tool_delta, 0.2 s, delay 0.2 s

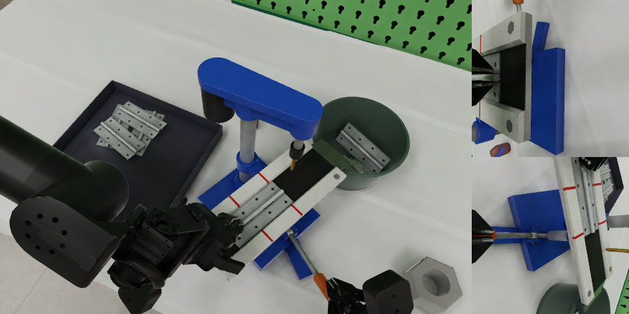R 164 651 134, -30 64 70, 92 0 40, 0. L -3 601 224, 49 76 42, -65 0 76, 7. Camera 772, 0 86 52, 100 0 0

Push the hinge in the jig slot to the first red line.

R500500500 L476500519500499500493
